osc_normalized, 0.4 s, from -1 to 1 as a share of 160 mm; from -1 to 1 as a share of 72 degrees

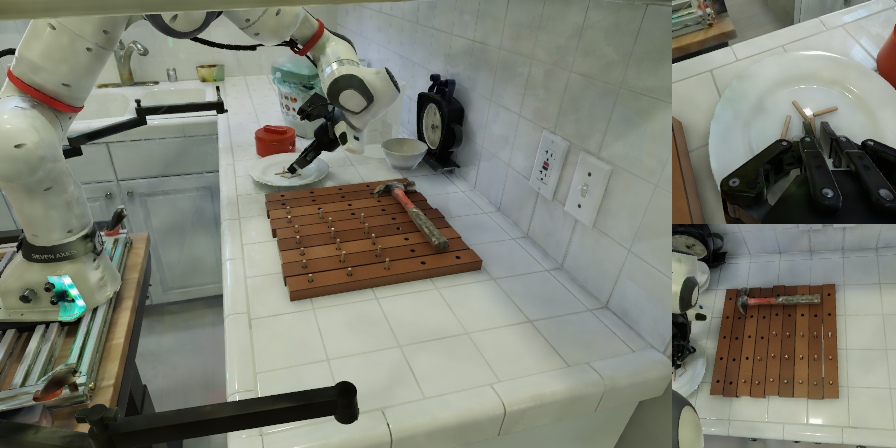R 476 273 26, -65 30 -69, 43 90 0, 15. Camera 344 -796 500, 19 83 -52, 97 -23 0

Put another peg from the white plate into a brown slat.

[-0.005, -0.002, -0.004, 0.000, 0.000, 0.000, 0.67]
